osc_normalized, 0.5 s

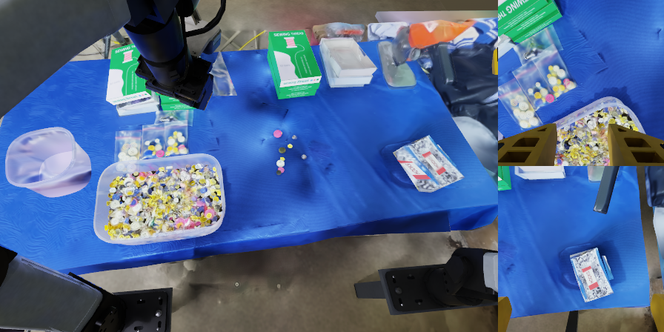R 277 -356 302, 45 -1 -89, -1 -100 1, 93. L 328 150 204, 27 -5 -96, -44 -90 -8, 32. Camera 16 84 552, 44 -7 -89, -8 -100 4

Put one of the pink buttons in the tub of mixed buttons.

[0.000, 0.000, 0.000, 0.000, 0.000, 0.000, -1.00, 0.106, -0.387, -0.189, 0.034, 0.098, -0.306, 0.31]
